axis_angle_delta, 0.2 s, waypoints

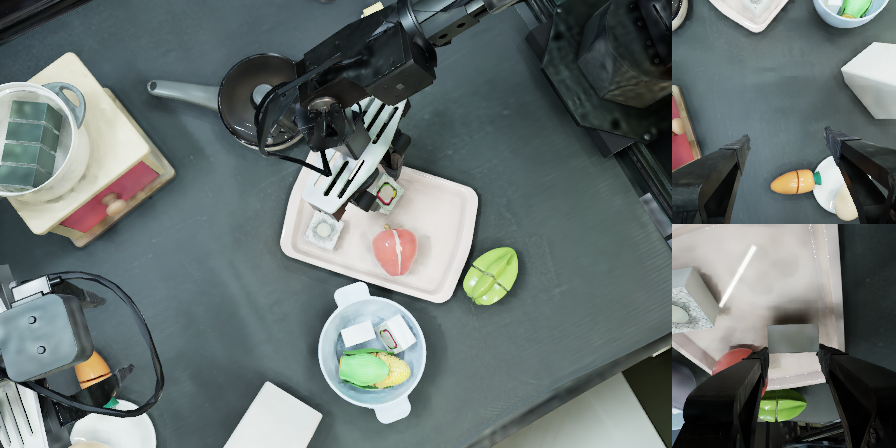R 2 -120 40, -31 -17 -94, 48 -88 0, 36. L -21 193 179, -4 -53 -84, -100 8 0, 59. Camera -113 7 723, 15 -8 -98, -48 -88 0

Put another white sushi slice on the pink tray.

right position: 0.0 0.0 0.0; rotation: -0.75 0.61 -0.27 0.2; gripper: 0.0
left position: 0.0 0.0 0.0; rotation: 0.78 -0.19 0.59 0.1
